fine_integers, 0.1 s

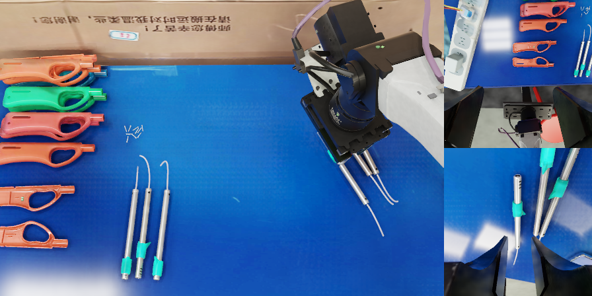R 352 -176 55, 13 4 -99, 52 -85 3, 29. L 273 356 317, 46 1 -89, 1 -100 0, 87. Camera 52 -9 817, 36 2 -93, 5 -100 0
35169,-17559,5518,-30107,-8495,-2105,2859,27305,35560,31711,-30477,-104,-7470,8699

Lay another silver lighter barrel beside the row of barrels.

34274,-17911,2530,-30256,-8542,-658,2920,27290,35543,31722,-30482,-95,-7472,8700
